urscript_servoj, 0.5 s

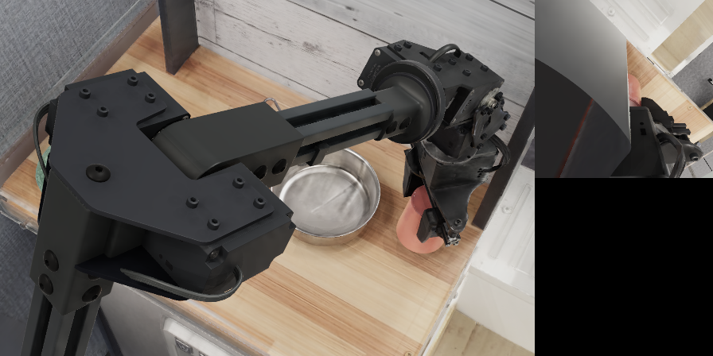R joints -14 26 5 0 59 30, 357 -92 62, 1 -1 -100, -71 -71 -1, 36. Camera 17 -162 623, 44 29 -85, 55 -83 0
servoj([-0.2505, 0.4525, 0.0948, 0.0042, 1.0301, 0.5186])
rq_move(91)

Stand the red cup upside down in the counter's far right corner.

servoj([-0.2560, 0.4943, 0.1176, 0.0138, 0.9806, 0.5119])
rq_move(142)
